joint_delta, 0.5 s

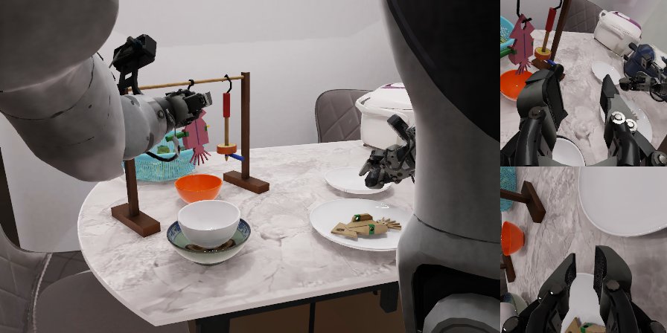R joints -127 -81 89 -126 -29 22 8, 310 -242 77, 83 1 -56, -45 -58 -68, 18. L joints 51 -17 -24 -104 17 -36 22, 399 163 284, 46 -89 1, -82 -42 39, 34. Camera -193 560 407, 71 -63 -32, -66 -75 0

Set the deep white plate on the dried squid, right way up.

R438394574482633471467499 L500500500500500500500499
